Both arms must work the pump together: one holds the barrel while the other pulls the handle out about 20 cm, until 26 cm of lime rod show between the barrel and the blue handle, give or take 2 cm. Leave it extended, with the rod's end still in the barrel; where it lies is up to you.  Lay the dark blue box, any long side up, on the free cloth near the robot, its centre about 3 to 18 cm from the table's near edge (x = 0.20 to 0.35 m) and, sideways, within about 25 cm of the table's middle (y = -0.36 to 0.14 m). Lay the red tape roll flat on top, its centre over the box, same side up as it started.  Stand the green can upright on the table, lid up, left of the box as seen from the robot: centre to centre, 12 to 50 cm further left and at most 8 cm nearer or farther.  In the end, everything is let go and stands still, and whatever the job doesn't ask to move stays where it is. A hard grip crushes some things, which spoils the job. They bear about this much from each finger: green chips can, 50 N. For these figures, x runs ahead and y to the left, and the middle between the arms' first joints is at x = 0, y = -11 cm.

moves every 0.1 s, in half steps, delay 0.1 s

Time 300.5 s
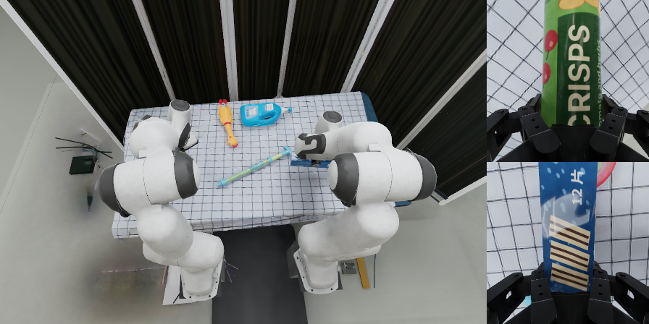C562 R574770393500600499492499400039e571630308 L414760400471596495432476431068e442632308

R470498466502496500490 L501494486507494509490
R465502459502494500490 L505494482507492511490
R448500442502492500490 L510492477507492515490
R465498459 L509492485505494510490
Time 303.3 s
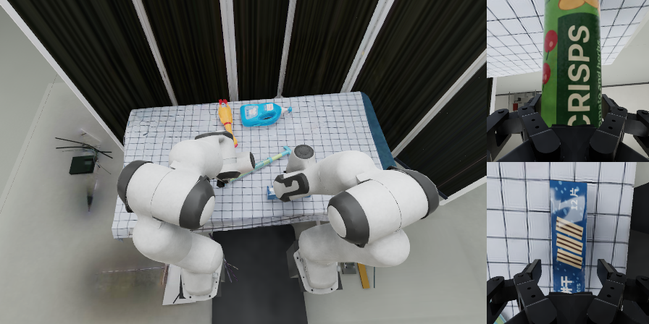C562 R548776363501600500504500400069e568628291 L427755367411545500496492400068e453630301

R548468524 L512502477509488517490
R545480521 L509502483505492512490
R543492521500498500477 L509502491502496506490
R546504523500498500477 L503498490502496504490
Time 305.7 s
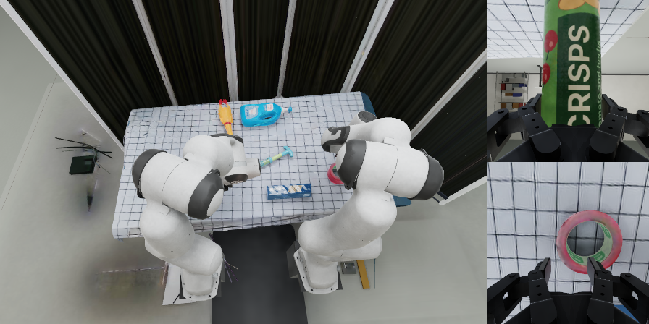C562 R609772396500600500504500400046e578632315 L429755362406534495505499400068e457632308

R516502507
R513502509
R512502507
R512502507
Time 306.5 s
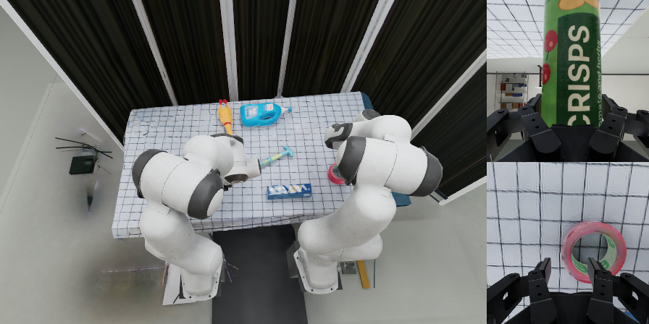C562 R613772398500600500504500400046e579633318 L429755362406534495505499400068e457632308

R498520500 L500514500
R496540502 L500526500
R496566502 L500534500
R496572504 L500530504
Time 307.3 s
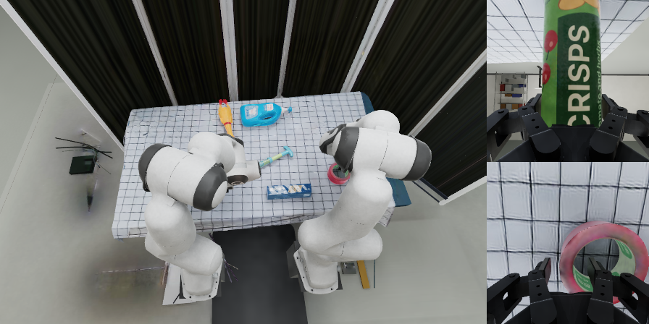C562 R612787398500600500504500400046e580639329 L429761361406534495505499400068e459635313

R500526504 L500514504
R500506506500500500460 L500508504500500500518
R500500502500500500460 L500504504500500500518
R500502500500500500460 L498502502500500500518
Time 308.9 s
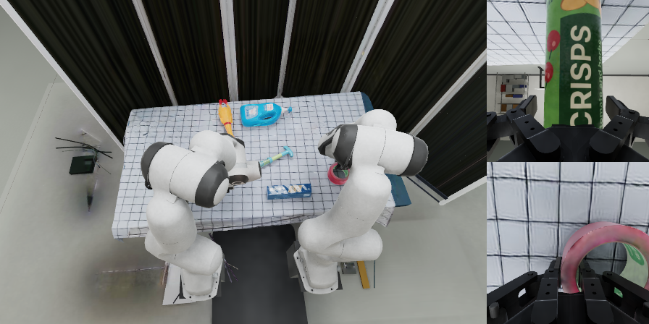C562 R612790398500600500505500400018e581640332 L431762362406535496504499400085e460635314

R500440498 L546470499499498480500
R498440498 L534474498500498474500
R498448496 L526480496500500476500
R500458496 L525486494500500478500
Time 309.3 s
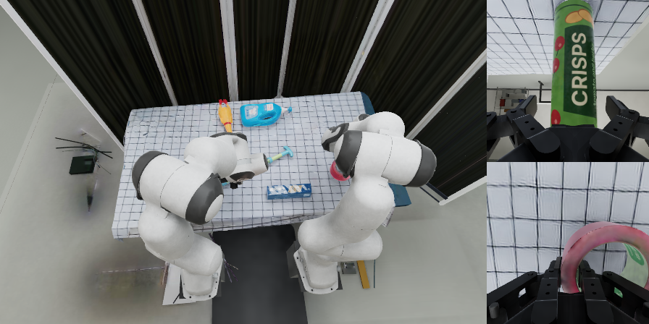C562 R612780398500600500505500400018e580636324 L440758363411546495505499400085e458632305

R500476498 L512490495499500488500
R498480500 L510492497501500490500
R498480500 L510494497501500490500
R498474500 L514490497501500488500
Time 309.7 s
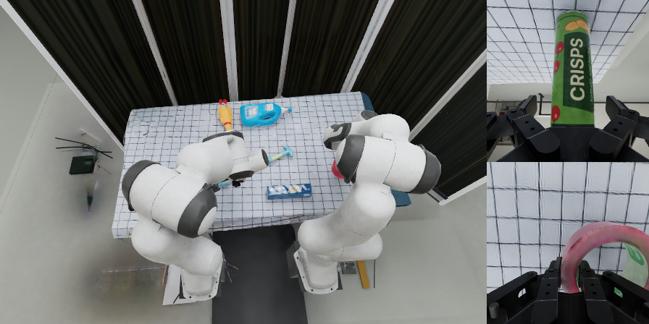C562 R612774398500600500505500400018e579634319 L443756363417555496504499400085e455630298

R500478498 L508490497499498492500
R500486498 L508496497499498492500
R500486500 L508496497499500492500
R498482500 L510492499501500492500
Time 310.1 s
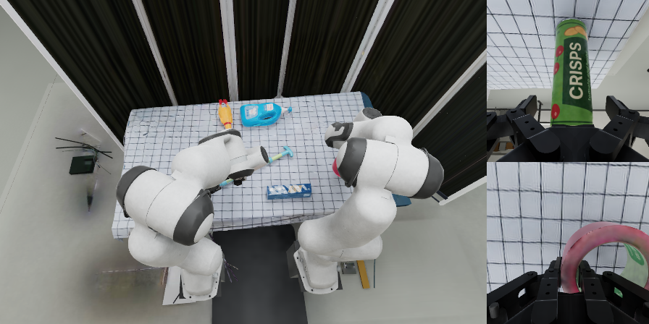C562 R612770398500600500505500400018e579633316 L446754363420560496505499400085e453629294

R498482500 L508492497501500492500
R498490498 L504498496
R500496500
hold
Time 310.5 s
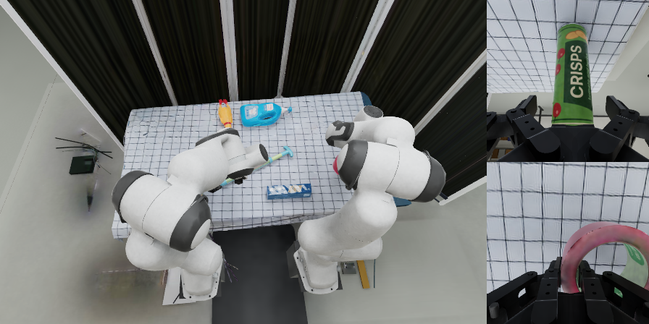C562 R612768398500600500505500400018e578632314 L447753363423564496504500400085e452628291

hold
hold
R475498490 L516506507501496490500
R447498480 L527514514503492482500
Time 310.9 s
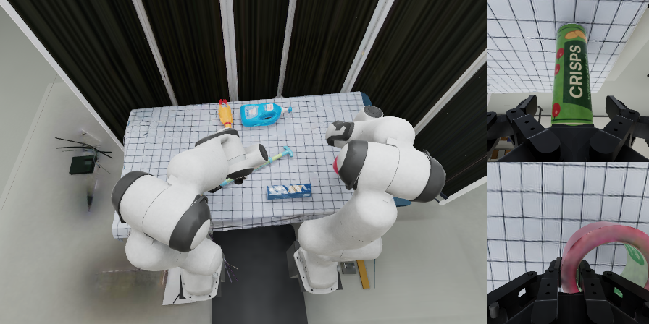C562 R612768398500600499504499400018e578632313 L448754363424565496505500400085e452628291

R428498473 L534518523506490478500
R430498473 L532522522505490480500
R438500475 L536524523506490478500
R434500475 L534522523504490478471
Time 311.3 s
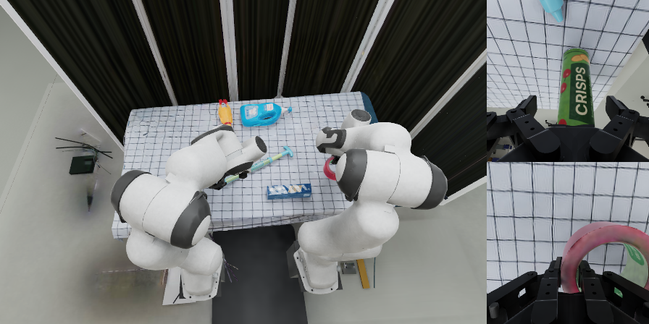C562 R599768393500600499505499400018e576630307 L455757367435576494512502401085e451629292

R432498475 L534520523504490478471
R432498473 L534520523505488480474
R461500485 L521514514503494488483
R461500485 L521514514503494488492
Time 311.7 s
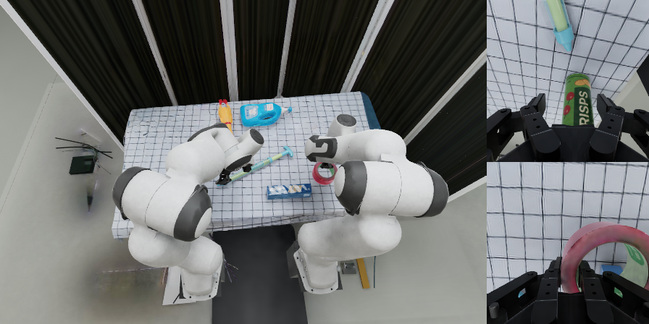C562 R586767388500600499505499400018e574629301 L461761371447584493519504402064e452629295

R451500482 L529516518503490482500
R426500473 L536522525506490476500
R451498482 L519516513503494486500
R461500485 L521514512503494486500
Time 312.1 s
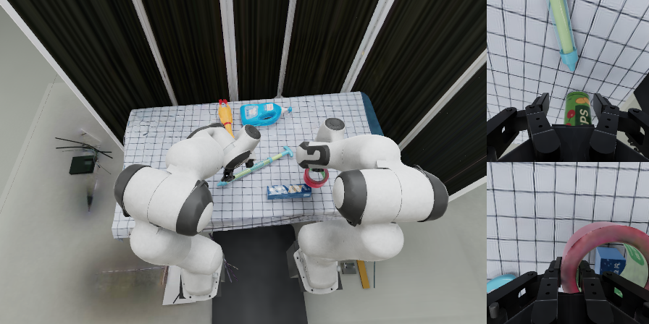C562 R574768384500600499505499400018e572628297 L467764375459591493525504403056e452629297

R453500483 L529516516503492482500
R426500473 L536522525506490478500
R451498482 L519516513501494488500
R461500485 L523514514503494486500
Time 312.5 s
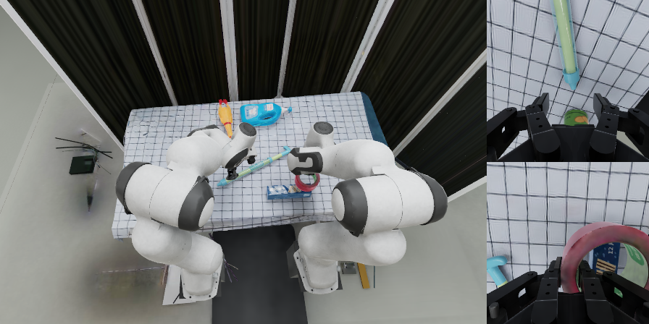C562 R565768380501600499505499400018e570628294 L472767378469595494531504405056e452630299

R453502483 L531514518503492482500
R426502473 L536522525506490476500
R451500482 L519518513501494488500
R467518488 L529518518503492482500
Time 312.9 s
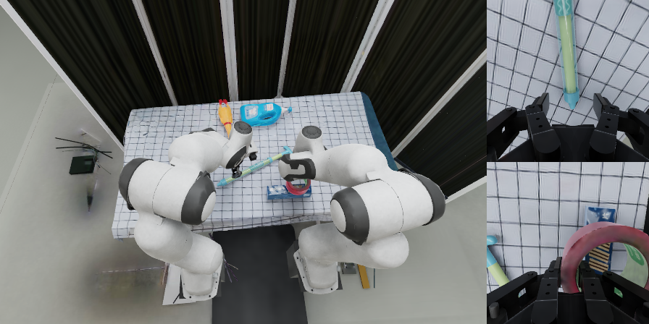C562 R553768376501600499505499400018e569628292 L478770382482598496537503407056e453630303

R463536487 L542520525506488474500
R463532487 L535520521505492480500
R480524495 L517518509503496490500
R502520502 L519508511503494488500
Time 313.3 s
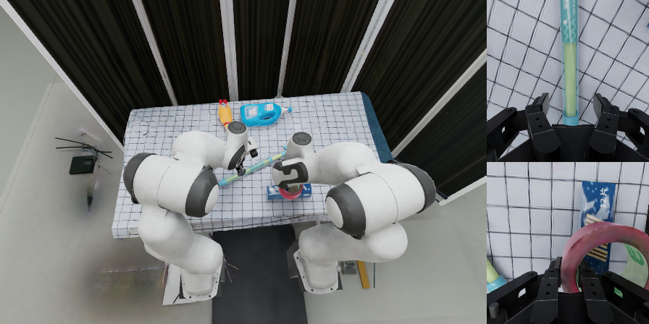C562 R547773373501600499505499400018e567628296 L484773386495600499543501410056e454632307

R500524500 L515506509503496490500
R498520500 L504508500
R498504502502500500528
R500500500502500500528
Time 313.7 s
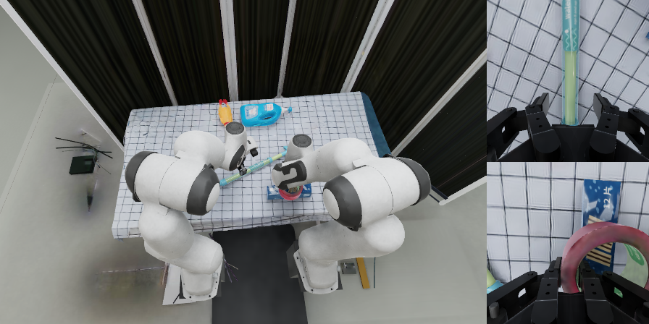C562 R547777373500600499505499400018e566629300 L486774387500600500545500410056e455632308

R500502500500500500528
R500502498500500500520
R500500500500500500511
hold
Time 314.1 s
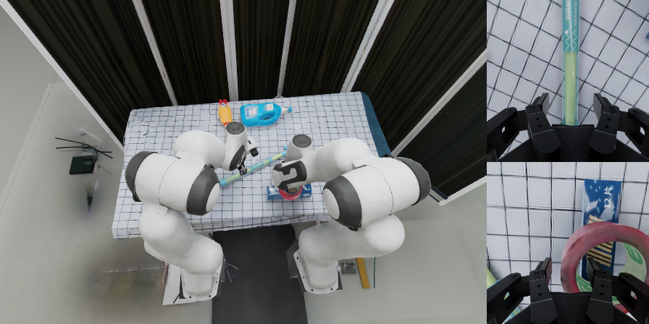C562 R547777373500600500505500400045e566629300 L487774387500600500545500411056e455632308

hold
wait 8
R500472500
R500444500
R499424508500496500500
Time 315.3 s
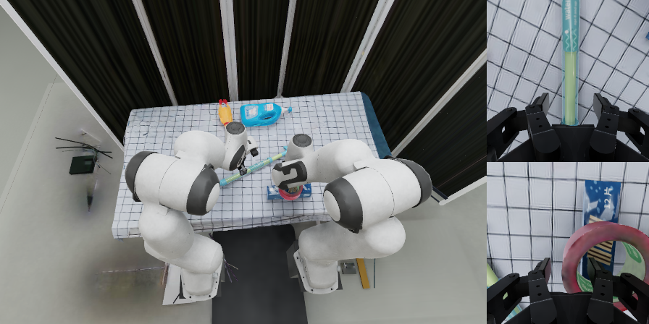C562 R547774374500600500504500400046e567628297 L487774387500600500545500411056e455632308

R497428516498492500500
R497456516498494500500
R499478538498486500500
R500494558500476500500
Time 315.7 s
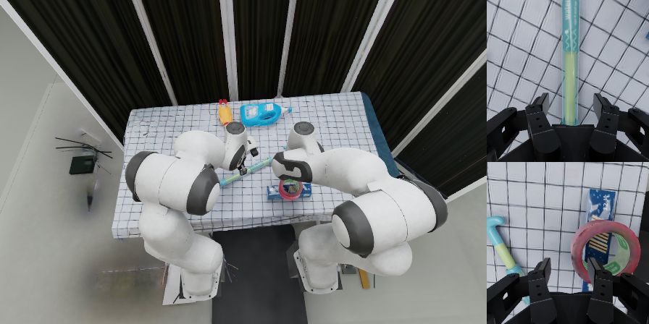C562 R546761377501600500510500400046e569628287 L487774387500600500545500411056e455632308

R500498562498480500500
R498502562498480500500
R498504560498476500500
R499508572500474500500
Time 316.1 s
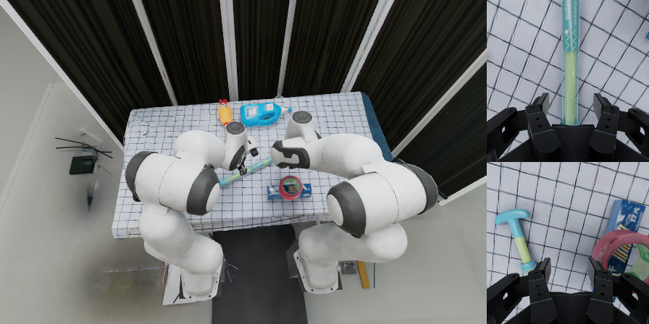C562 R546761388501600500524500403046e568628296 L487774387500600500545500411056e455632308

R501518574498478500500
R499526568498482500500
R497528564500484500500
R501518546500490500500
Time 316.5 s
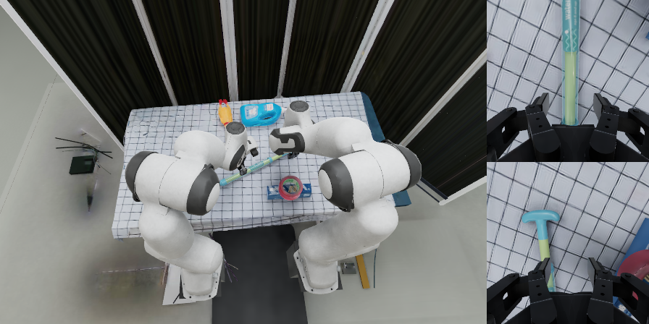C562 R545763402500600500539500408046e566631311 L487774387500600500545500411056e455632308

R502520532
R500522526
R500528526500498500500
R500522524
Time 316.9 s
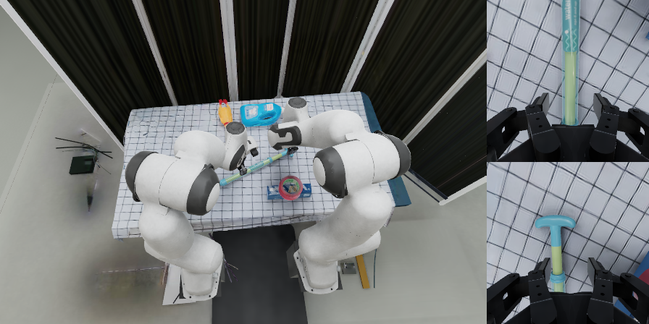C562 R545768410500600500543500410046e565634319 L487774387500600500545500411056e455632308

R503514518
R501512514
R501514512500498498500
R503512512
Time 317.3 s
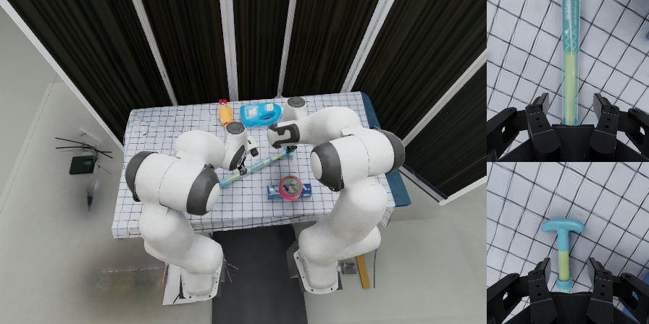C562 R545771414500600500544500410046e564636325 L487774387500600500545500411056e455632308

R503510512
R501512514
R501510508
R502506504
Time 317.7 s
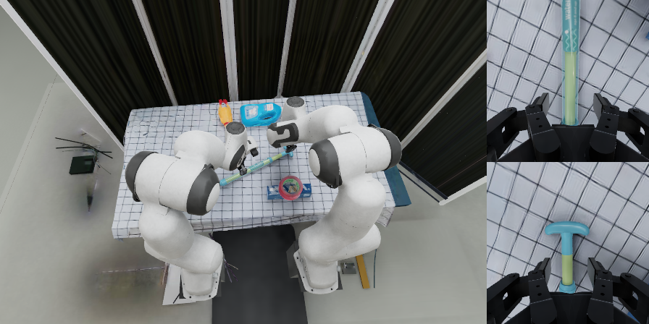C562 R545773416500600500544500410046e564637327 L487774387500600500545500411056e455632308

hold
hold
hold
hold
hold
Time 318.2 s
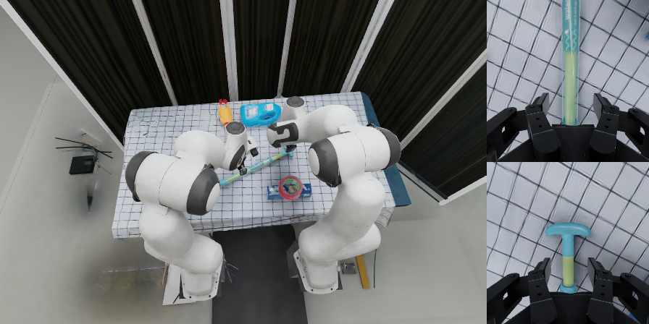C562 R545774416501600500545500410046e564637328 L487774387500600500545500411056e455632308

hold
hold
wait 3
R500520500 L500520502
R498540500 L500540502
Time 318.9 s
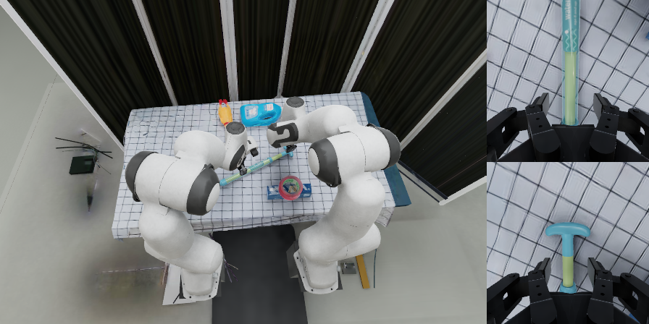C562 R545774416501600500545500411046e563638329 L487775387500600500545500411056e455633309

R498564502 L500566502
R498572504 L500572502
R500544504 L500542504
R500530504 L500528504
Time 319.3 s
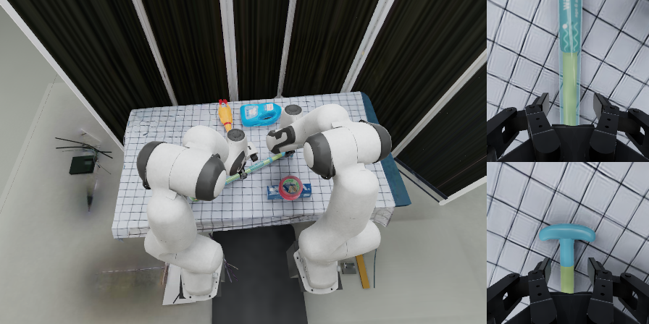C562 R545786416501600500545500411046e562642336 L487787387500600500545500411056e458637318

R500524504 L500522502
R500530502 L498530498
R500528502 L498526502
R500508504500500500460 L500508504500500500460
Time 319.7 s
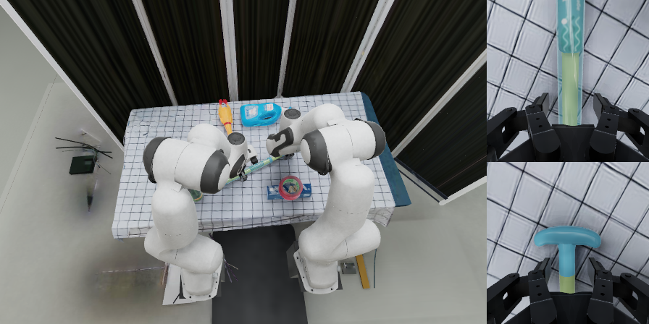C562 R545792416501600500545500411046e561645340 L487793387500600500545500411056e459639323

R500498502500500500460 L500498502500500500460
R500498502500500500460 L500500500500500500460
R500500500498500500466 L500500498500500500460
R500500500498500500476 L500500498500500500466
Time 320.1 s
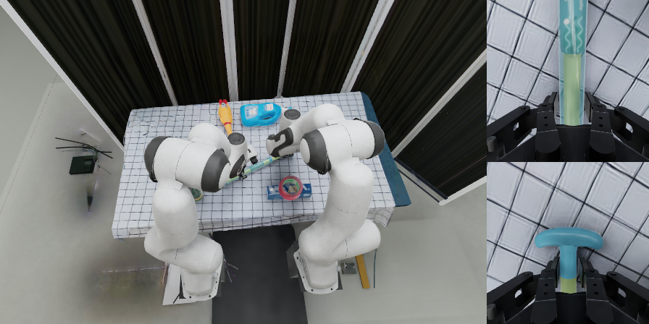C562 R545792417501600500545500411022e561646340 L487793387500600500545500411032e460640324

R500500500498500500481 L500500498500500500471
R500500500500500500481 L500500498500500500471
R500500500500500500481 L498500498500500500471
hold
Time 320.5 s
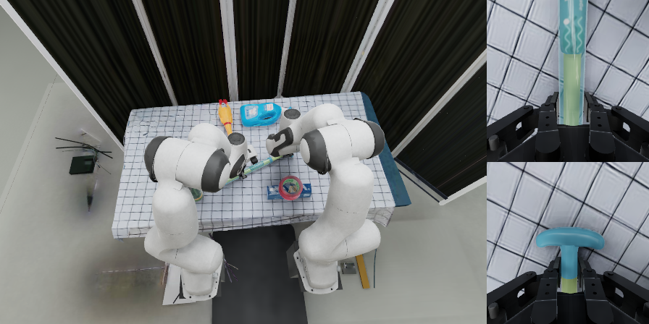C562 R545792416501600500545499411019e561646340 L487793387500600500545500411029e460640324

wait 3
R514492507 L500492500
R529484516 L500484500
R552482526 L500480502
R562484531 L500482502
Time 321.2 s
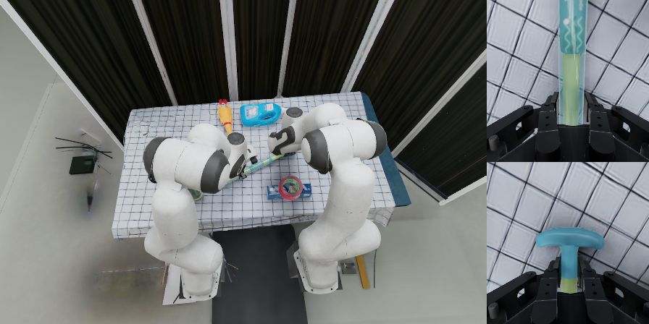C562 R549791419501600500545500411019e563645340 L486792387500600500545500411029e459639323

R545494521 L502490502
R542498523 L502494502
R548500526 L502496502
R556500530
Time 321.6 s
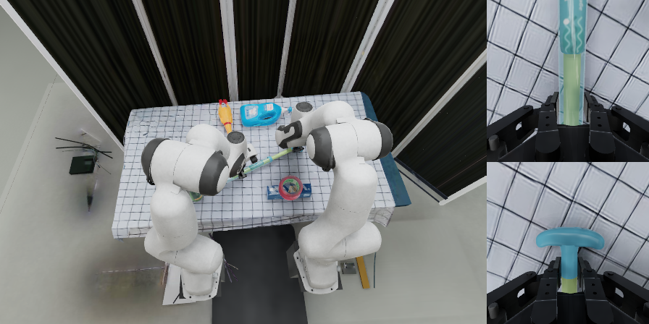C562 R559789424501600500545500411019e567646341 L486790387500600500545500411029e459638322

R558500530
R550500530
R550500528
R556500528
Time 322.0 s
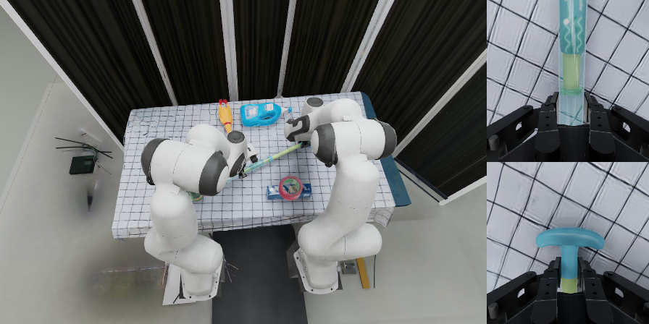C562 R570789429501600500545500411019e570648344 L486790387500600500545500410029e459638321

R556502528
R550500528
R546502525 L500502500
R540502523
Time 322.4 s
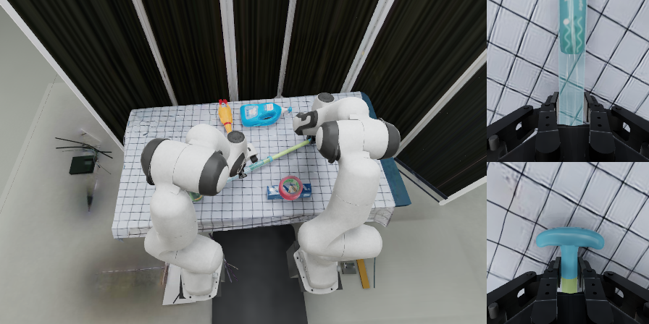C562 R583789436501600500545499410019e575651347 L486790387500600500545500411029e459638321

R531506518 L500508500
R521510512 L500512500
R504510504 L500514500
R498510502 L500512502
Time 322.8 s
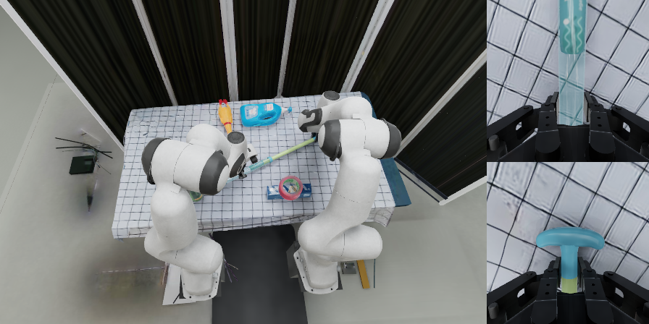C562 R589791439501600500545499411019e578654350 L486791387500600500545500411029e459639322

R498504502502500502523 L500506502500500500523
R498502502502500502523 L500504502500500500523
R498498500500500502523 L500502502500500500523
R498498500500500500514 L500502500500500500515
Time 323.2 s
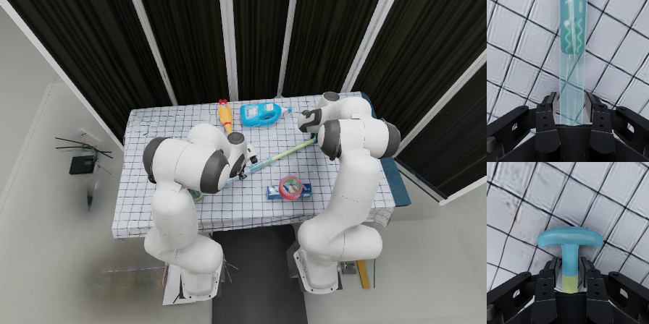C562 R589792439501600500545500411032e578655350 L486792387500600500545500411041e459639323

R498498500500500500506 L500502500500500500507
hold
hold
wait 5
R500474500500500500540 L500474500500500500533
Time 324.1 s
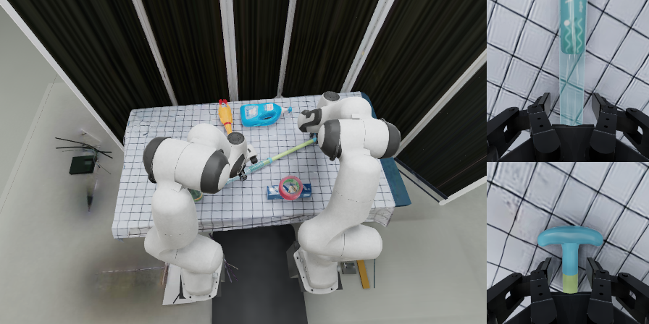C562 R589792439501600500545500411042e578654349 L486792387500600500545500411052e459639322

R500448500500500500540 L500448500500500500533
R500410498498500500539 L500408498500500500530
R500396496498500500531 L498392494498500500521
R500392498498500500522 L498388494498500500513
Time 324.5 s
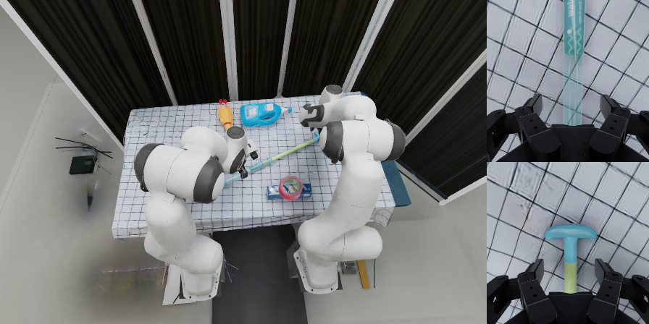C562 R589779439501600500545500411067e577649344 L487780388500600500545500411076e456634314

R500396496500500500513 L498392494
R500442498 L498438496
R500484498 L498482496
R502514498 L500512498
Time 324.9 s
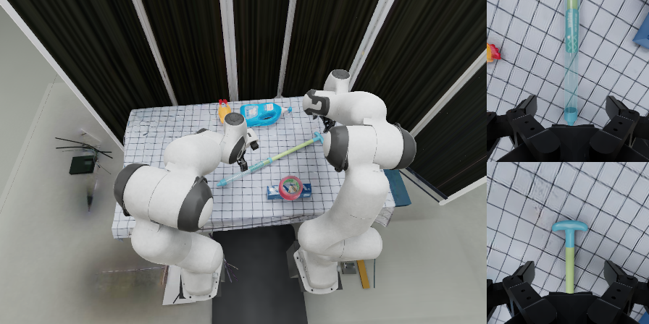C562 R589761439501600501545500410085e576642335 L486762388500600500545500411085e452629299

R502508502 L502506500
R502496502 L502496498
L500496496
hold
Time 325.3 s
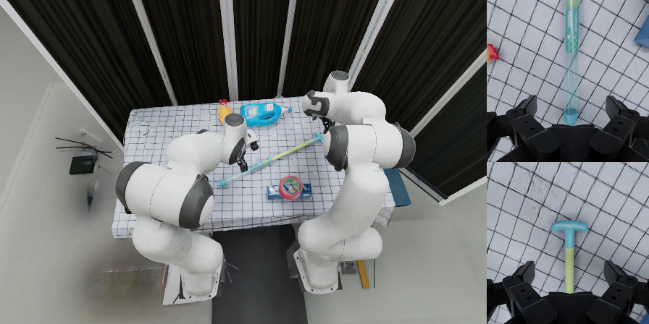C562 R589762439501600501545500410085e576642336 L487763388500600500545500411085e452630300

hold
hold
hold
hold
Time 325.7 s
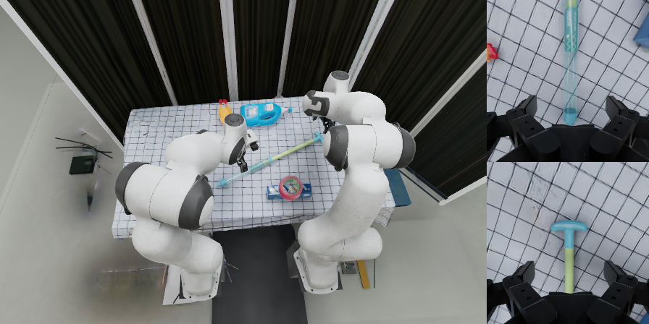C562 R589762439501600500545500410085e576642336 L487763387500600499545499411085e452630300

hold
hold
hold
hold
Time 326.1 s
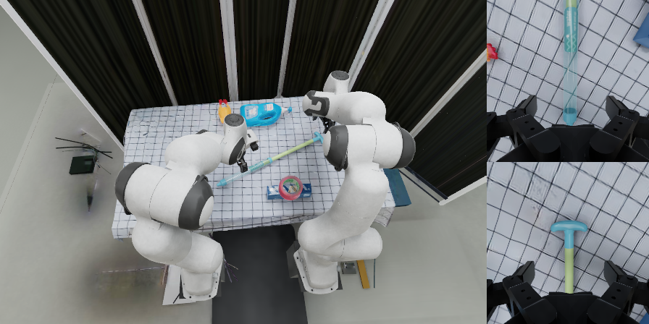C562 R589762439501600500545500410085e576642336 L487763387500600499545499411085e452630300

hold
hold
hold
hold
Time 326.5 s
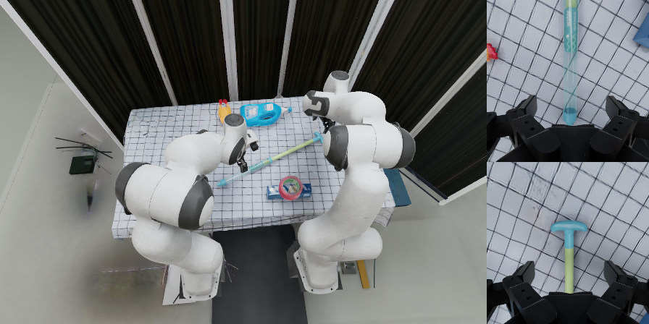C562 R589762439501600500545500410085e576642336 L487763387500600499545499411085e452630300

done
